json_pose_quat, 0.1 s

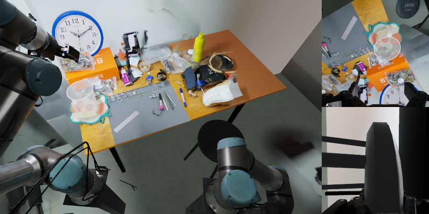R 353 -512 -383, 90 42 5, -4 -2 100, 62. L 367 364 432, 48 -1 -88, 2 100 0, 88. Camera -158 -27 927, 56 3 -83, 7 -100 2
{"right": {"position": [0.353, -0.512, -0.383], "rotation": [0.389, 0.369, 0.583, 0.610], "gripper": 0.062}, "left": {"position": [0.367, 0.364, 0.432], "rotation": [0.249, 0.008, 0.968, -0.001], "gripper": 0.088}}

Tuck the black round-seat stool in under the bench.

{"right": {"position": [0.415, -0.446, -0.394], "rotation": [0.358, 0.352, 0.605, 0.618], "gripper": 0.021}}
